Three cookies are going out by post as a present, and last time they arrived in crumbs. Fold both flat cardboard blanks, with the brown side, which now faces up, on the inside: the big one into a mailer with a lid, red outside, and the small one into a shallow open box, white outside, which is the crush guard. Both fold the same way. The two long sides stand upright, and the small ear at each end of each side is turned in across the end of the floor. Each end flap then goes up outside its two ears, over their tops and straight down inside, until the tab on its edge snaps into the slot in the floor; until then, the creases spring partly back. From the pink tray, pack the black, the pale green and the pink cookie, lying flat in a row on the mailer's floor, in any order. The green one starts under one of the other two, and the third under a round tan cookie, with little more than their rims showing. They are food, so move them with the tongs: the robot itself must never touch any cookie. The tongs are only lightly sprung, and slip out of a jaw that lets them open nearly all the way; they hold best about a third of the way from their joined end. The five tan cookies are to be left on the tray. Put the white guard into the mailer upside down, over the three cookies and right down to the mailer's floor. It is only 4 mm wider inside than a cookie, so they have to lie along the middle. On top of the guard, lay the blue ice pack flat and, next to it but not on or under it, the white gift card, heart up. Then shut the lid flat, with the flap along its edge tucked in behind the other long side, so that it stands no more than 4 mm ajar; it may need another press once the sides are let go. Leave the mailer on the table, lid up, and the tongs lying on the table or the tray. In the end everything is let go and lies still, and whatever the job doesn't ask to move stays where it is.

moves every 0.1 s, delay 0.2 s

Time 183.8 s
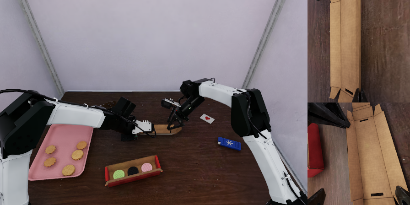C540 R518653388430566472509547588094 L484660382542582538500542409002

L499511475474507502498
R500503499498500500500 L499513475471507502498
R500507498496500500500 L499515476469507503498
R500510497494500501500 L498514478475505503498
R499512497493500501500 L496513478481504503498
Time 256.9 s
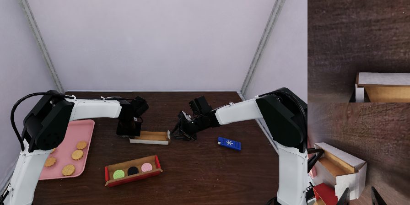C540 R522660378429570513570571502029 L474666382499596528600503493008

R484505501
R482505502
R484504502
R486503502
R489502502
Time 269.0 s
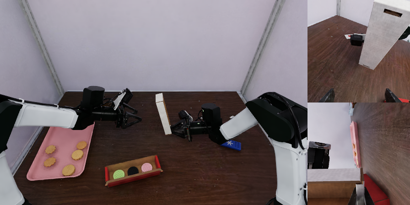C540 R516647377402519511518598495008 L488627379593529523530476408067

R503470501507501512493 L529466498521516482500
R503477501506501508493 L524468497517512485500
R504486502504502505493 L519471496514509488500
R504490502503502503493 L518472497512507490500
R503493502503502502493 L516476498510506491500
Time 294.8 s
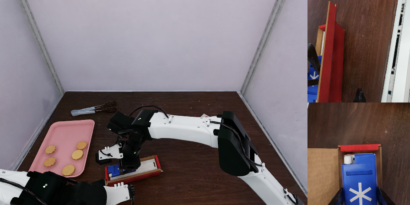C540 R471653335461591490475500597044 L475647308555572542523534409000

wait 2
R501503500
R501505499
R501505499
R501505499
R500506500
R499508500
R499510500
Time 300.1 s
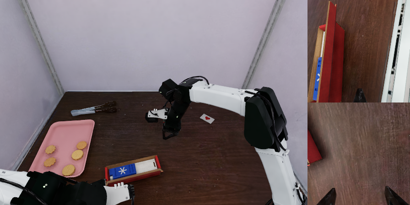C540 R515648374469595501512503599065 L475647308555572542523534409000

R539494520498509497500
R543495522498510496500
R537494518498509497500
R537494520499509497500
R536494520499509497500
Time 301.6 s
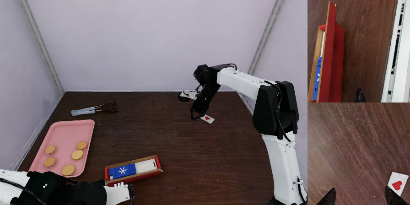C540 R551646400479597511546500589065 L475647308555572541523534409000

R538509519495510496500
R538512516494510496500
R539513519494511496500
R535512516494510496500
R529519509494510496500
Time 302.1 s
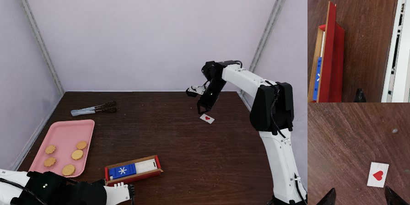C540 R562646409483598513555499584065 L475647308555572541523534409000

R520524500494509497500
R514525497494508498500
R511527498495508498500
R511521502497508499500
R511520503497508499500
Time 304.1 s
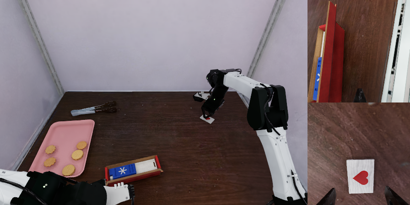C540 R573661414490599510568500573065 L475647308555572541523534409000

R499497498
R499497498
R499497499
R499497499
R499496499
R499496500
R499496500
R499496500
R499496501
R499496501
R499496501
R499497501
R499496501
R499497501
R499500501
R500503502
R499506502
R499508503
R499510504
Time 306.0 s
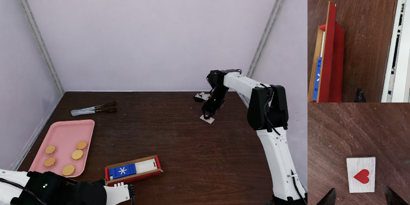C540 R574661413490599508568501573065 L475647308555572541523534409000

R499511505
R499511505
R499511505502500500491
R499513505501500500491
R499514504501500500493
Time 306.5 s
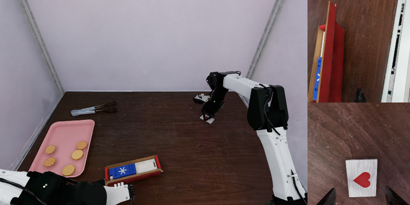C540 R574664413490599508568501573065 L475647308555572541523534409000

R500515504
R500518503
R500519503
R499517504
R499514504
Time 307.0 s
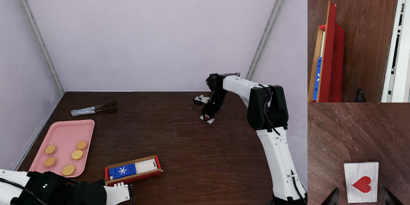C540 R574666413490599509568500573057 L475647308555572541523534409000

R500513503
R500513502
R500513501
R500513501
R500513500
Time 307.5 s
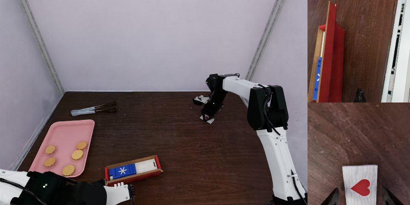C540 R573666414490599510568500573057 L475647308555572541523534409000

R501512500
R501511499
R501510498
R500500500500500500500
hold
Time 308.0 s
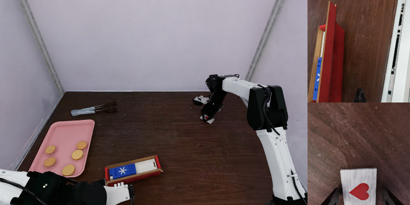C540 R573667415490599511568499573057 L475647308555572541523534409000

R501499500
R501498500
R500497500
R500497499
R500496499
R501495499
R501494499
R500493499
R500493499
R500493499500500500484
R501493499500500500484
R500493499500500500490
R500493499
R500493499
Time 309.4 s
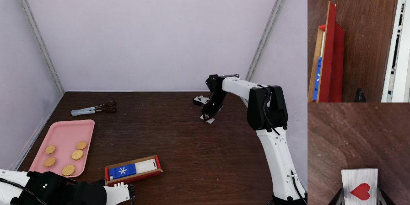C540 R573667415490599511568499573043 L475647308555572541523534409000

R500493500
R499471499
R497448498
R483440488502494500500
R470442475502488500500
R462461462499484500500
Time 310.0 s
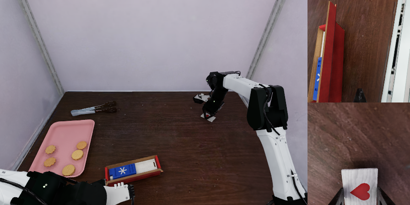C540 R573661415490599510568500573043 L475647308555572541523534409000

R456473459500482500500
R458485462500482500500
R473494474500487500500
R474494479502488501500
R472493479503488502500
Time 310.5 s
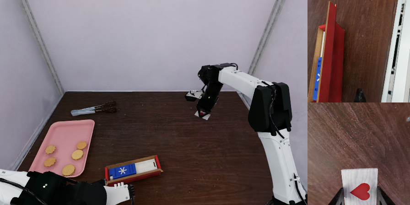C540 R560650402490599506555501583043 L475647308555572541523534409000

R465491473504486502500
R469487482505488503500
R467487482506487503500
R468489481505487503500
R465492475504485502500
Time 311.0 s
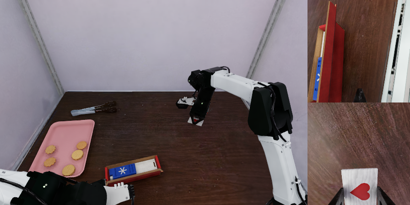C540 R549650393490599503543502590043 L475647308555572541523534409000

R472492481504488503500
R469491480504487503500
R469491479504487503500
R465491475503486503500
R472492480503488503500
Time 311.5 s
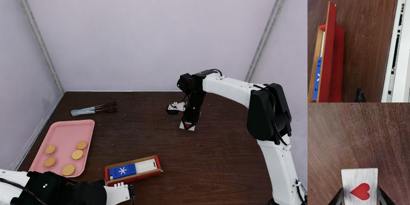C540 R539649384489599502530502595043 L475647308555572541523534409000

R470492477503487503500
R470491476503487503500
R466491471502486503500
R472491477502488503500
R470491476502488503500
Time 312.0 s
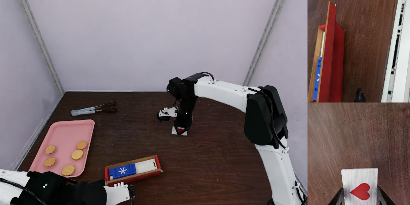C540 R528649376489599500517501599043 L475647308555572541523534409000

R470490476502487503500
R465489472502486503500
R471489479502488503500
R469491477502487503500
R470495477501487502500
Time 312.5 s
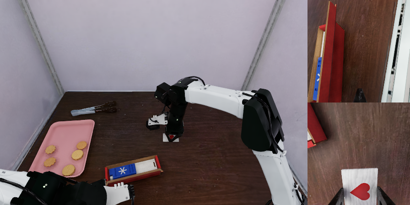C540 R517647366489599499502501600043 L475647308555572541523534409000

R465497473500486501500
R471500479500489501500
R471506475499488500500
R473510472498488499500
R470509472499487499500
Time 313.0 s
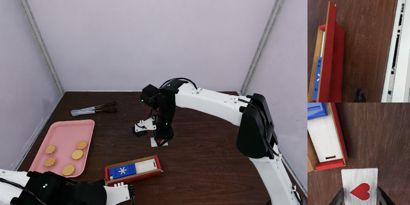C540 R505644356486599500487498599043 L475647308555572541523534409000

R473507476499489500500
R479511476499492500500
R486513480499496500500
R488515483
R489517484
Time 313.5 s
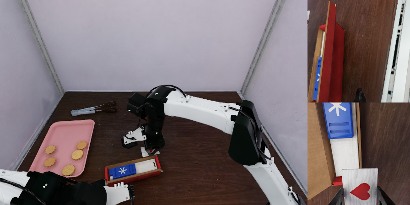C540 R497645348487599498476499597043 L475647308555572541523534409000

R490516486
R491515489
R492514492
R493513493
R493511493
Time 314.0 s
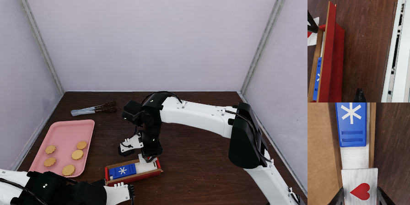C540 R495648343488599496474500597043 L475647308555572541523534409000

R493511492
R494508494
R495505496
R495501498
R495500499
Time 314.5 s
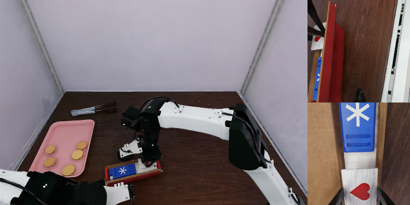C540 R494652341489599496474501597043 L475647308555572541523534409000

R496500498
R496500498
R496499498
R496496499
R497495500
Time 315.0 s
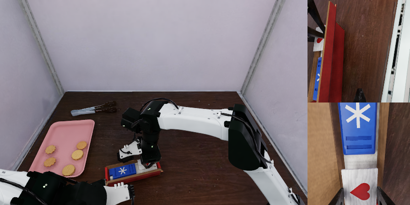C540 R494653340489599496475501597043 L475647308555572541523534409000

R499495501
R500495501
R501496501
hold
hold
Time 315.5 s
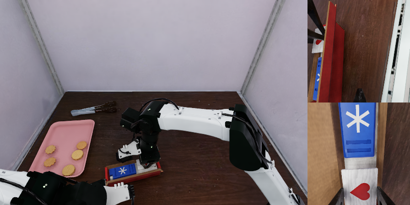C540 R493652340487599497475500597043 L475647308555572541523534409000

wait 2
R501506499
R501511498
R501511499
R499507500
R497504501
R497505500
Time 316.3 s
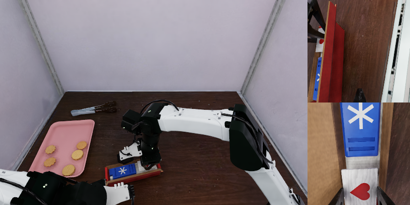C540 R494654339488599496475501597043 L475647308555572541523534409000

R498507500
R498508500
R498508500
R498509500
R498507500
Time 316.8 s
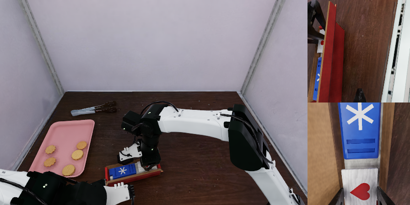C540 R494656340487599497475500597043 L475647308555572541523534409000

R498504500
R498503500500500500504
R499503500
R499503500
R499503500
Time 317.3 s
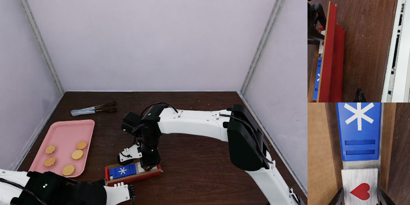C540 R493657340487599497475500597045 L475647308555572541523534409000

R499503499
R499503499
R499503499
R499503499
R500498499
R500494499
R500490500
R500486500
R500482500
R501481499
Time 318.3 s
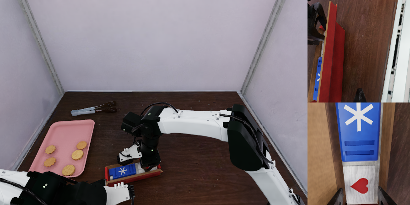C540 R493656340487599497475499597046 L475647308555572541523534409000

R508486501497500506500
R515489504496500513500
R521491506494500520500
R518485512494499527500
R510483516495498532500
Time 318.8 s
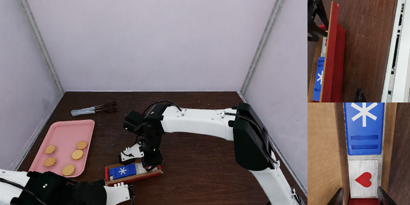C540 R497655338485599495476502597046 L475647308555572541523534409000

R505486515495497533500
R503490511496495533500
R503492510496495534500
R502495509496495534500
R500496508497495535500
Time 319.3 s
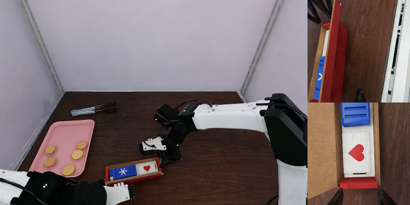C540 R507654342458590488480504598046 L475647308555572541523534409000

R496497507498494534500
R493496505499494531500
R490493505500494528500
R489489505502494522500
R492492504501495519500
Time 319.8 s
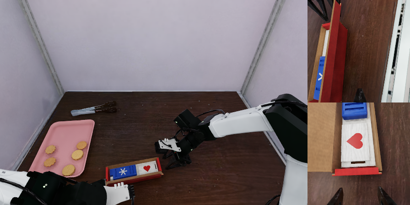C540 R512659343434573483480505598046 L475647308555572541523534409000

R496497503500496517500
R500503501498496516500
R501507501497497515500
R500508501497497514500
R500506500497497511500
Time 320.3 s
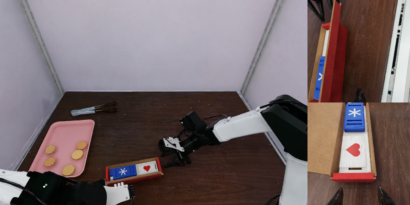C540 R510658344422560482477499597046 L475647308555572541523534409000

R499502500497498509500
R499499501498498506500
R501500500497498505500
R502502499497498503500
R502503499497499503500
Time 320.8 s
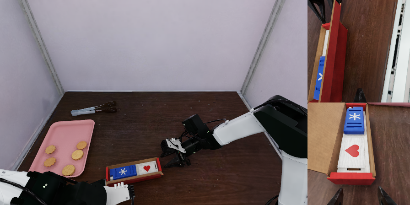C540 R510659345417553481476497597046 L475647308555572541523534409000

R502504499497499502500
R502503498
R501501499
hold
hold
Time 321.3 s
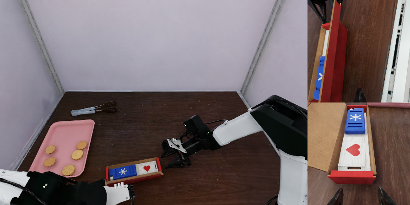C540 R510660345416550479475499597046 L475647308555572541523534409000

hold
hold
R501507494500503499538 L500501501
R501513488500506499538 L501502502500501499500
R501512488500506499525 L501504503
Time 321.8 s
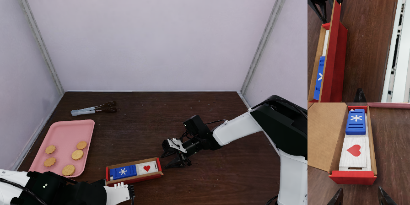C540 R510660344416550479475500597053 L475647308555572541523534409000

R498505497502505500500 L500505504
R492496505505503501500 L499507505500502500500
R493495507505502501500 L497509506
R487497502504502500500 L498509506501502500500
R479499499504501499500 L498509505
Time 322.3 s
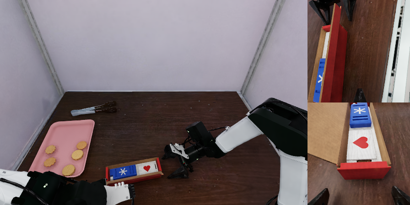C540 R512663341415549481479503598084 L476647308557571541523534409000

R472498497503501500500 L498509505
R469498498 L499508505500502499500
R475497504503502500500 L499508506
R482495508503502501500 L498509506
R489494509504502501500 L499508505500502500500
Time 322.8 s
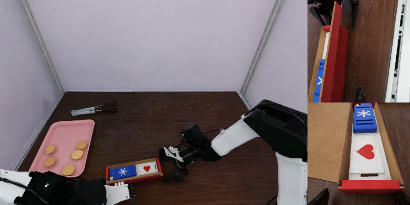C540 R505664337416550480478503598084 L476649309558571540521535409000

R492495509503502501500 L499509504
R492496508503502500500 L498510504500503500500
R492496508503502501500 L498511505
R493496506503501501474 L498511505
R496498503502501500474 L499509505500502500500
